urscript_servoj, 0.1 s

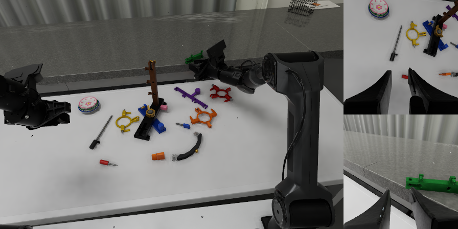R joints -4 130 -77 -58 -54 35, 558 -165 117, 75 64 -19, 65 -76 3, 24. L joints -10 58 -49 -13 49 -4, 246 216 197, 54 -21 -82, -7 -98 21, 24. Camera -172 -31 582, 72 -4 -70, -9 -99 -4
servoj([-0.0642, 2.2649, -1.3437, -1.0127, -0.9477, 0.6168]) # right
rq_move(193) # right
servoj([-0.1705, 1.0172, -0.8476, -0.2241, 0.8535, -0.0765]) # left
rq_move(192) # left

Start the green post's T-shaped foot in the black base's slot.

servoj([-0.0963, 2.2838, -1.3925, -0.8938, -0.9847, 0.5760]) # right
servoj([-0.1727, 0.9645, -0.8206, -0.0817, 0.7817, -0.0671]) # left
rq_move(191) # left
